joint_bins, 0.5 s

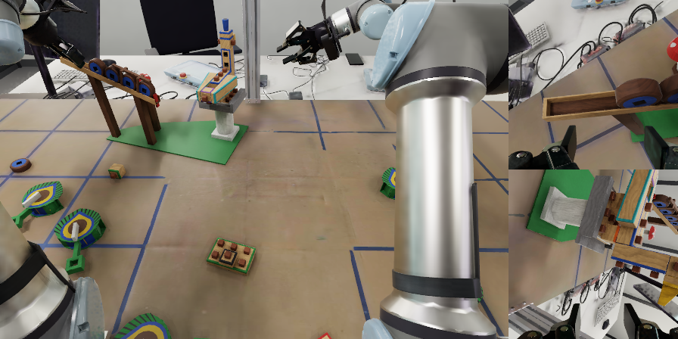R joints 84 -38 46 -97 -29 166, 860 -107 250, 9 87 -49, -17 50 85, 43. L joints -67 -102 -101 -29 78 49, 707 481 297, 64 6 -77, -36 -86 -36, 64. Camera -67 -31 587, 74 2 -67, 2 -100 -1

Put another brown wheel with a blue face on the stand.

128 128 128 128 128 128 128 126 90 133 120 206 198 185
